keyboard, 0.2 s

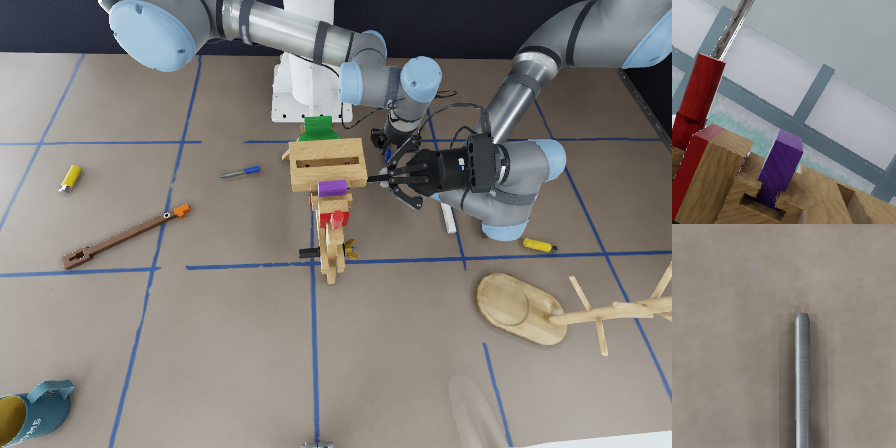R 192 660 541, 4 97 22, 98 0 -17, 35. L 86 420 281, -99 9 -11, -14 -50 86, 0. Camera 703, 4 91 41, 100 -5 0

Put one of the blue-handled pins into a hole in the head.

R> d1 f8 w2 L> x1
